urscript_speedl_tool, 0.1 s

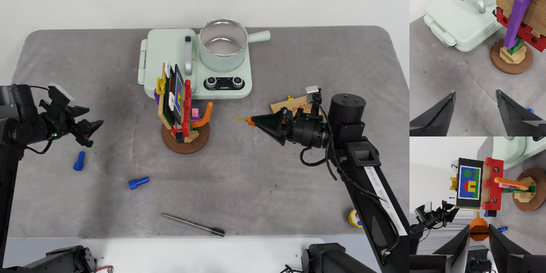R 126 613 319, -88 29 37, 33 94 5, 22. L -278 652 352, 46 69 56, 76 2 -65, 46. Camera 873, 0 91 42, 100 0 0

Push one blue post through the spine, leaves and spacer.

speedl(in_tool([0.000, 0.000, 0.000, 0.00, 0.00, 0.00]), a=5) # right
rq_move(255) # right
speedl(in_tool([-0.259, -0.075, 0.020, 0.51, -0.26, -0.70]), a=5) # left
rq_move(125) # left
